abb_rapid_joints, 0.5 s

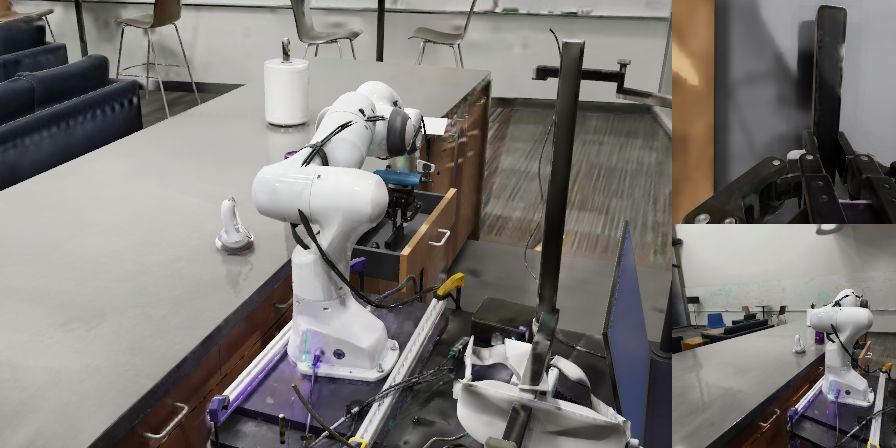R joints -84 71 0 -51 1 108 5, 722 74 -13, -22 -2 -98, -1 100 -2, 18. Camera -1197 -534 865, 85 35 -39, 39 -92 0
MoveAbsJ [-83.8,70.6,-0.4,-51.0,0.9,108.3,4.6], vmax, fine, tool0;
g_MoveTo 18.1;

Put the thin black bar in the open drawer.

MoveAbsJ [-84.2,73.2,0.3,-47.8,1.5,107.9,4.0], vmax, fine, tool0;
g_MoveTo 36.2;
